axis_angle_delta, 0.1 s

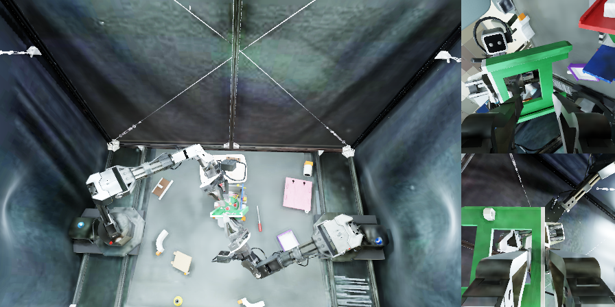R 21 13 270, 79 57 23, -46 30 84, 15. L 81 20 252, -71 -52 -48, 68 -35 -64, 33. Camera -212 12 1254, 44 -1 -90, 2 -100 2

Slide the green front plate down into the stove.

right position: 1.4 -0.4 -0.1; rotation: 0.54 0.83 -0.16 12.8; gripper: 0.0
left position: 1.5 4.5 -1.5; rotation: 0.75 -0.47 0.47 11.4; gripper: 3.4
